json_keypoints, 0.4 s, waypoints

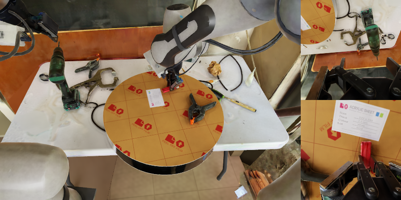R 498 -29 98, 0 0 -100, 87 50 0, 21. L 354 361 396, 50 0 -87, -2 100 -1, 88. Camera -116 -4 694, 66 7 -75, 10 -100 -1
{"right": {"points": [497.7, -28.4, 218.0, 479.9, -39.0, 98.1, 515.3, -18.6, 98.0]}, "left": {"points": [294.7, 360.6, 500.1, 353.4, 414.6, 395.5, 355.3, 306.6, 396.6]}}

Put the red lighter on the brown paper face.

{"right": {"points": [498.7, -30.2, 222.0, 473.1, -45.0, 102.3, 522.4, -16.5, 101.8]}}
